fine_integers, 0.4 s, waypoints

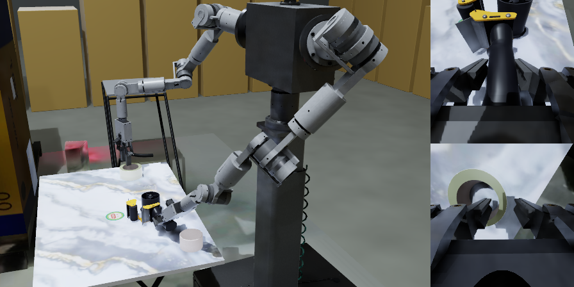R 481 -698 65, -1 -1 -100, 25 -97 1, 40. L 473 -141 25, 17 -75 -64, -97 -22 0, 44. Base. Camera 912 1364 908, -38 -86 -34, -92 40 0
48097,-69836,6455,31096,3979,-139,3953,47293,-14086,2538,19174,-15253,8943,4362,0,0,0

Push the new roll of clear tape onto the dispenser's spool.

48023,-69847,5289,31097,3998,-113,4108,47299,-14100,2559,19182,-15242,8942,0,-1,0,-2
